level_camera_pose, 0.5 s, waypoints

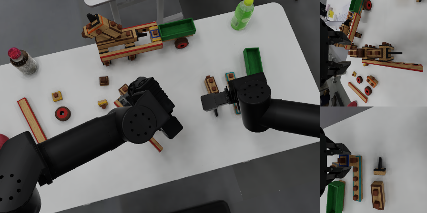R 284 980 288, 25 97 5, -18 0 98, 31. L -85 842 284, -34 87 36, -73 0 -69, 49. Camera 1045, 0 96 28, 100 0 0
R571745322525597505482500598031 L479710321466587536427500431049

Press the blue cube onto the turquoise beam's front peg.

R571746322525597505481500598000 L479710321466587536427500431050
